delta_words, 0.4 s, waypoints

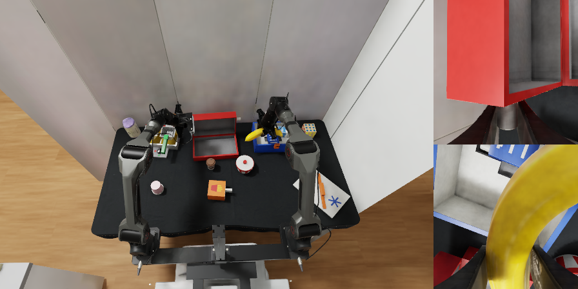R 199 919 683, -18 98 9, 37 15 -92, 31. L -176 918 745, 34 80 50, 7 50 -86, 16. Camera 1042, -2 83 55, 100 3 0

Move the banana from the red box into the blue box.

R right 50 down 10 away 8 tipnear 1 cw 1 tipleft 1 close 31 L tipaway 0 close 16
